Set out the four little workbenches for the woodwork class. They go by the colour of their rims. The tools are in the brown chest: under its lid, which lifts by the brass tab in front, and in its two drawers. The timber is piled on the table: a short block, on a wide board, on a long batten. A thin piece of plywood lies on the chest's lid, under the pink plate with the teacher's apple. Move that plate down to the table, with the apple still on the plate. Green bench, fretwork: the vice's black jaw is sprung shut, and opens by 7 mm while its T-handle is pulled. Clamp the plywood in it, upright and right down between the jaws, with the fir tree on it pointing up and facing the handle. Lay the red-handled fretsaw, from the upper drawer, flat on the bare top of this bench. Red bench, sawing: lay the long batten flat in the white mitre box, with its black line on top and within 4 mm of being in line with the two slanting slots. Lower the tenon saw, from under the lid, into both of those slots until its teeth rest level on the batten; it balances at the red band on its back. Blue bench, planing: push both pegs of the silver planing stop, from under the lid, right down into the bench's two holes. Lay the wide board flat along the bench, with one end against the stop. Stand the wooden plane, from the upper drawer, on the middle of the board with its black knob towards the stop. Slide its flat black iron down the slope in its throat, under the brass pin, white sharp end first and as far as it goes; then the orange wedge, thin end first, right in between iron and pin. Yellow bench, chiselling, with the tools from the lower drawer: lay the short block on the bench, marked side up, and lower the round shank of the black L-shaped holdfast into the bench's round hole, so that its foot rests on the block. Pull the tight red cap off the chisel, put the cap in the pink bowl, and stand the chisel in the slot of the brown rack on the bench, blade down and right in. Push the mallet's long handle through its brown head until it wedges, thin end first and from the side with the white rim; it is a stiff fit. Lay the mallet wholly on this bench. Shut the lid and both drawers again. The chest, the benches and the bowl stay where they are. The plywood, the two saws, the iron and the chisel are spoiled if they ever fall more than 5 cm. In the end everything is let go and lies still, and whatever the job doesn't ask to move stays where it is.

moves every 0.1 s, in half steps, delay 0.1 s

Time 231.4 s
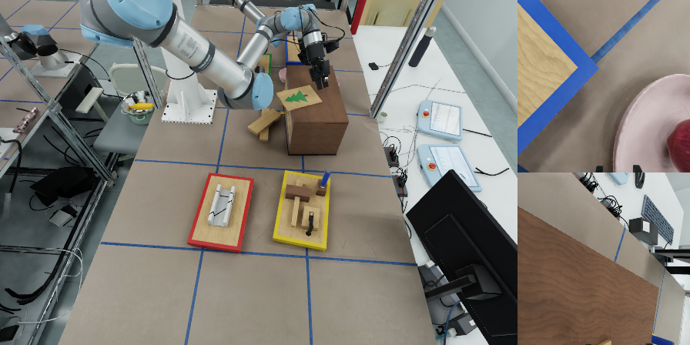C555 R566685493527568432525427437050 L572739607530589466561455435030

R502496500
hold
hold
L494498500500504500500
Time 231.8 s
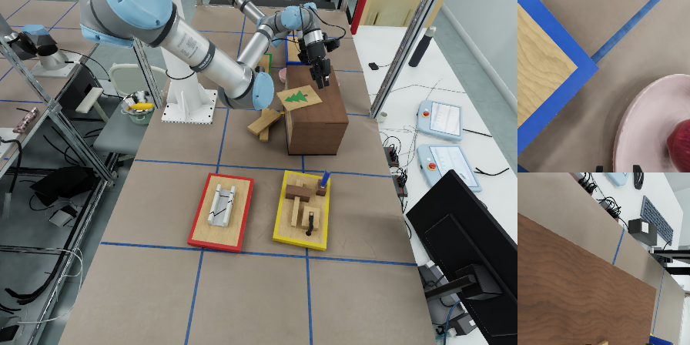C555 R567684493527568432525427436050 L572739607530589466561455435030

L480496503502512496500
L460488506501524490500
L434480509503540484500
L407470513505554476500
L385458516506568470500
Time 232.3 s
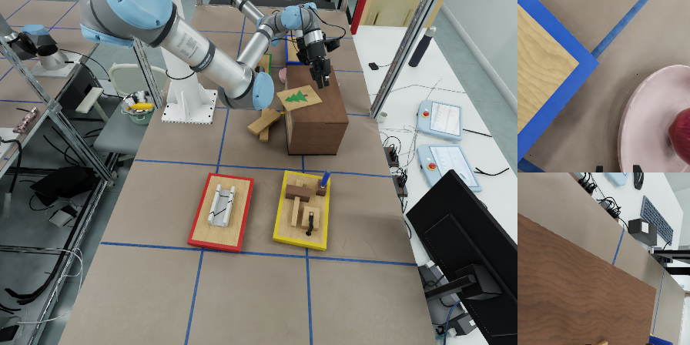C555 R567684493527568432525427436050 L568738608530588464554453430030

L365444519508576464500
L351430520508584458500
L343416518510586453500
L339406517507586452500
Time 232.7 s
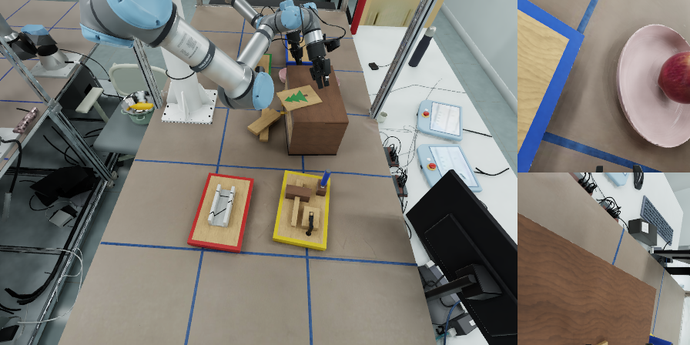C555 R567684493527568432525427436050 L553732610531585458523450416030

L343398514507584452500
L352398512508578454500
L368402509506568458500
L390414506504556464500
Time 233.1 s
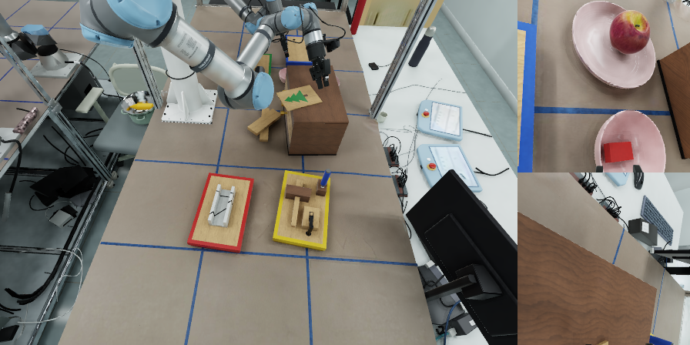C555 R567684493527568432525427436050 L535721612531581449483452414030

L418434504503540474500
L448456503501526484500
L470474502501516490500
L484486501502508494500
